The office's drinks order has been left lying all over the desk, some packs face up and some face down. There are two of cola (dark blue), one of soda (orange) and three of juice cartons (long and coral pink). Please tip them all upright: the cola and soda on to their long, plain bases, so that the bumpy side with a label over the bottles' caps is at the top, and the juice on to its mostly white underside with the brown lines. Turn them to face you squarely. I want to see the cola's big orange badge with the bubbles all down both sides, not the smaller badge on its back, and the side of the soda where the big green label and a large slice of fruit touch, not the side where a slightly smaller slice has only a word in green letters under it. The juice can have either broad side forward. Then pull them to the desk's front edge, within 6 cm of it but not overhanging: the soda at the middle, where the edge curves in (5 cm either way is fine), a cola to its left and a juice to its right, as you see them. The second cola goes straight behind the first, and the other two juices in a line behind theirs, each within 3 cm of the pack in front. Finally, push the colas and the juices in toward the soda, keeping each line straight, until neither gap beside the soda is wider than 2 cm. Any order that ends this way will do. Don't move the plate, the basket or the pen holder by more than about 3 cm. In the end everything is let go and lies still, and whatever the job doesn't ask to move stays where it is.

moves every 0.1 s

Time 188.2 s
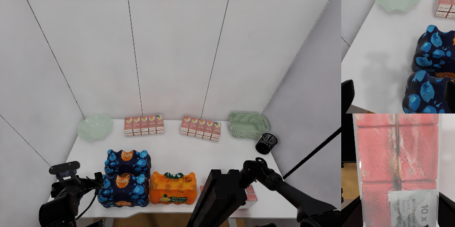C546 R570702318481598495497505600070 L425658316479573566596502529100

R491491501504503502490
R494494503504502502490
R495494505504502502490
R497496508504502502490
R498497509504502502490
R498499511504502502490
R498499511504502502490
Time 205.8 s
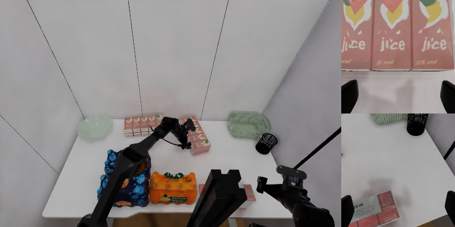C546 R600658314519570568596502471099 L530705393545588518528506404091

L506532498
L509519500
L520506502498496496500
L529498502497492493500
L535495503497486490500
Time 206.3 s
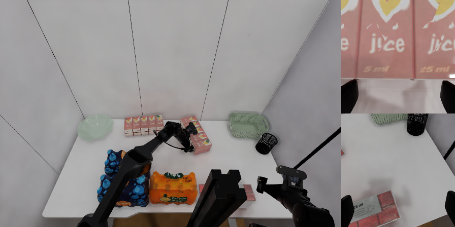C546 R600658314519570568596502471099 L535714393545587517531503405091

L543493503499483487500
L545492505503481486500
L543492509507480485500
L538491511510482487500
L531491512511484488500
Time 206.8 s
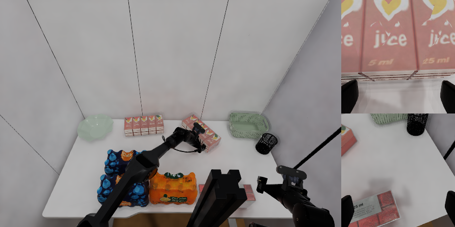C546 R600658314519570568596502471099 L549714395552580531556496417091

L522492512510488491500
L516493511509491493500
L509493508507495495500
L504494506505498497500
L497497502504499498500
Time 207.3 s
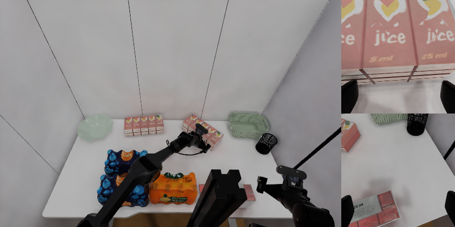C546 R600658314519570568596502471099 L555715397553573543565497424091

L492498498504499499500
L491498496503500499500
L491488495
L491478495
L493479499
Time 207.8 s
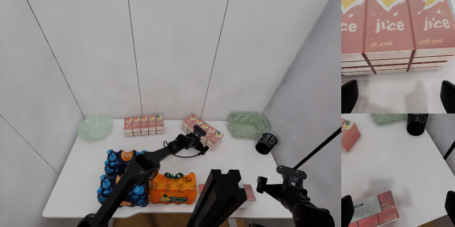C546 R600658314519570568596502471099 L552713394554572544565498424091

L495485501
L496492502
L496497502
L497496502
L497496503
L497496502
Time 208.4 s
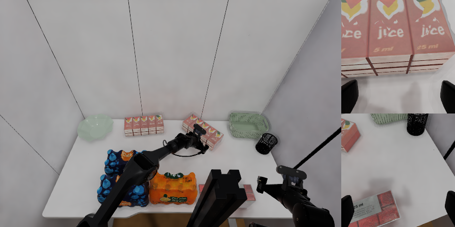C546 R600658314519570568596502471099 L552711394554571545565498424091

L497497502
L498498502
hold
hold
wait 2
R501486514499500502491 L495480501500499500500
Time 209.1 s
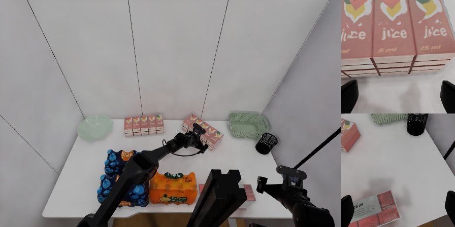C546 R600658314519571568596502471097 L551710394554571545565499424091

R502473529499500505491 L490461502
R501461551499500508495 L468444508500495501509
R501457566500499510500 L448436514499491501509
R499462578499500510500 L431439515499488502505
R497469583499500511500 L423445514498486502500
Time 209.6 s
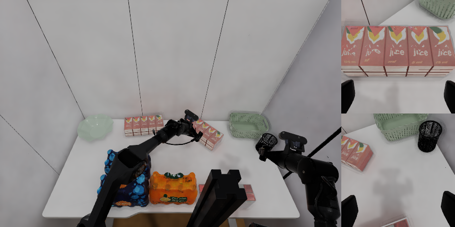C546 R601642339511574566595512472090 L535685399550570551572499431099

R493481587499501511500 L420452506497486502500
R492489587498501510500 L419455500497486502500
R487501588498501511500 L419458491497487502500
R485507586498501510500 L418459486497486502500
R481517584498501510500 L417462479497486502500
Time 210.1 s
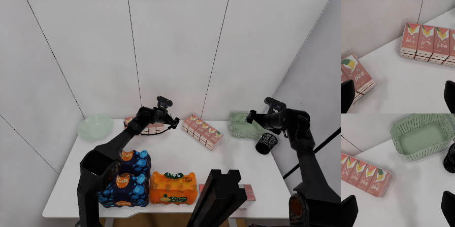C546 R599642374502578562593522470090 L504665400539571559583500445099

R479524582498501509500 L417465474497485501500
R475533578497501509500 L419469465497484501500
R473538574497502509500 L421473459497484501500
R470546568497502509500 L423478452497484502500
R469550563497502509500 L425482447497483502500
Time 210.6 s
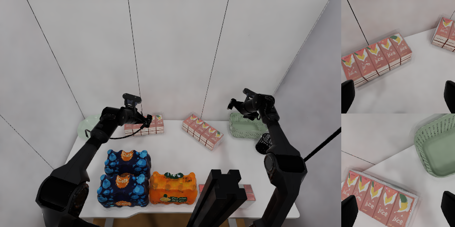C546 R589661411493582557589532467090 L467648384524571566594500466099

R467556556497501508500 L429488439497482501500
R466559551497501508500 L432492434497482501500
R465565544498501507500 L438500428496481501500
R465568538498502507500 L443506424496481501500
R473558524499502505500 L451515419496480501500
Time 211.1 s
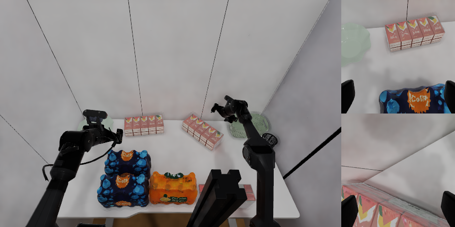C546 R577692430486584553585538463090 L440643355505571570600501492099

R483546513499501504500 L456521417497479500500
R491521506 L464530416497478500500
R495505502 L470537417496477500500
R497498499 L479537432496480500500
R497497498 L485534446497483500500
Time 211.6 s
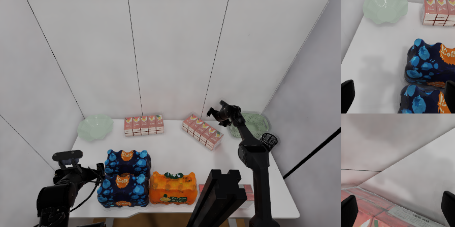C546 R574701433484583553583540462090 L427652324485571569598502519099

R498497498 L492523470497490499500
R498496498 L496513486497495499500
R498495498 L499506496497498499500
R499495499 L500505498
R499496499 L500505498
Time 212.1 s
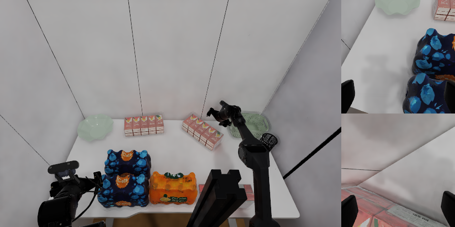C546 R574701432484584553583540462090 L425657316479571567596502528099

R499498499 L500505498
R499499499 L501504499
L501503500
L501502500
hold
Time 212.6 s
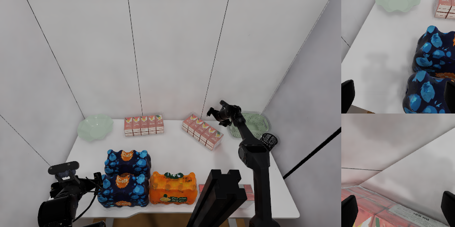C546 R574700432484583553583540462090 L425658316479572566596502529099

hold
hold
hold
hold
hold
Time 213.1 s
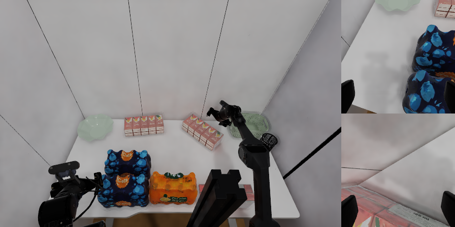C546 R574701432484583553584540462090 L425658316479573565596502528099

hold
hold
R499514502
R499529503499501500500
R499537505
R499543505498502501500
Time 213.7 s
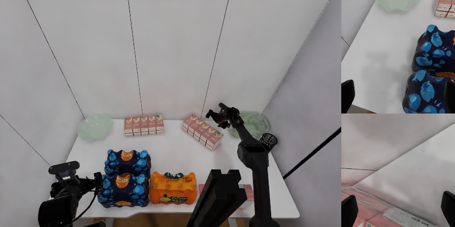C546 R573707433484584552583540462090 L425658316479573565596502529099

R499544503
R498543501
R489530492498502501500
R480517483496503502500
R471512473492502503500
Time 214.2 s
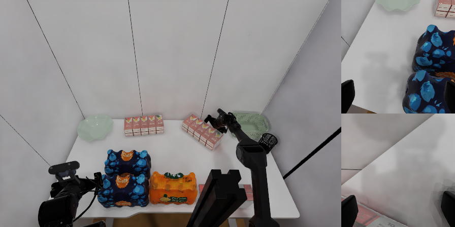C546 R573717432484584553580542457090 L425658316479573565596502529099

R463512467489501503500
R456514462487501502500
R451517458486502502500
R448519455484502501500
R447521454483502501500
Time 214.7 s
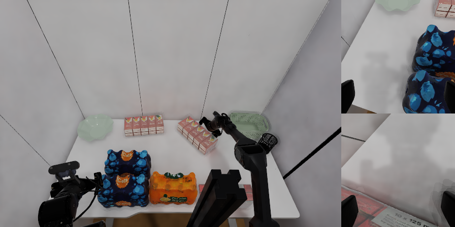C546 R561715423485587547574542447090 L425658316479573565596502529099

R448520452481504499500
R450520450479505498500
R458521455481504497500
R461520457481504497500
R463520458481504497500
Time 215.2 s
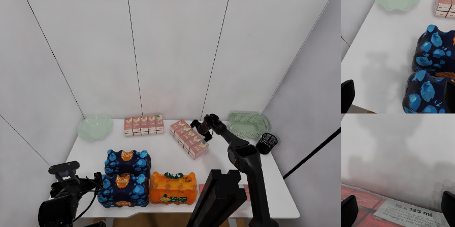C546 R549714413488592537568535435090 L425658316479573565596502529099

R465521458482503498500
R465522459484502498500
R469523463486500498500
R472523466487499498500
R479522472489498498500
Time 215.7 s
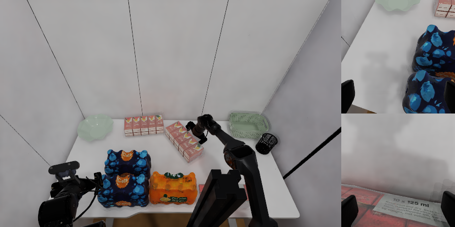C546 R541714407490595529562529427090 L425658316479573565596502529099

R486521477490497498500
R498519486491497498500
R506516491491497498500
R511515495491496498500
R514513499492497498500
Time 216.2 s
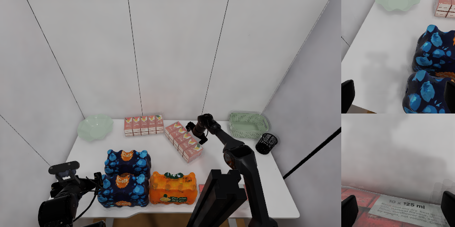C546 R542715406490597524564525427090 L425658316479573565596502529099

R515510502494498498500
R514505504496500498500
R513496505
R514488507
R511490505
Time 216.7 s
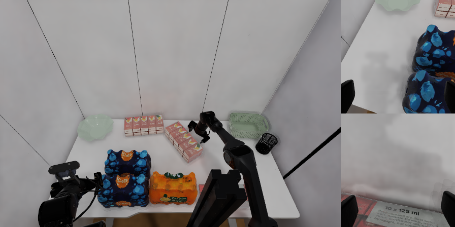C546 R546713407490597520565522427090 L425658316479573565596502529099

R508497502
R506503500
R504504500
R504504500
R504504501
R504503501
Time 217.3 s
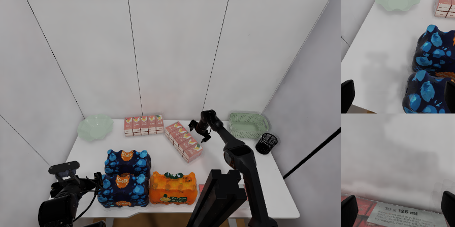C546 R546713408491598520565521427090 L425658316479573565596502529099

R503502500
hold
hold
hold
R500480501503498501500
R500460502505497502500
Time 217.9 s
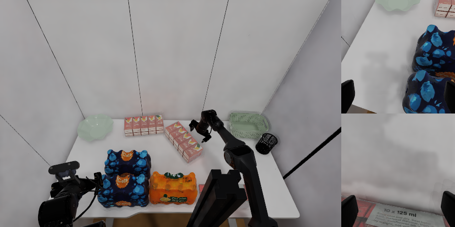C546 R547713408491598519565520427090 L425658316479573565596502529099

R490453498510479503510
R480453494513462503510
R472467489517449502505
R469480487519445501500
R469486486522446499500
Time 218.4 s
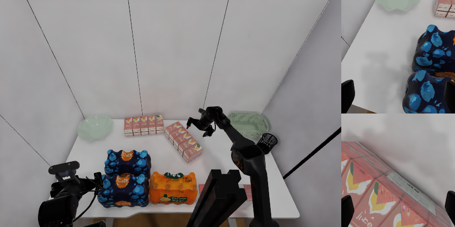C546 R542698405476594525590531470099 L425658316479573565596502529099

R469486486524447499500
R472485487527450497500
R476486487529453496500
R483500491523466497500
R488513495516479498500
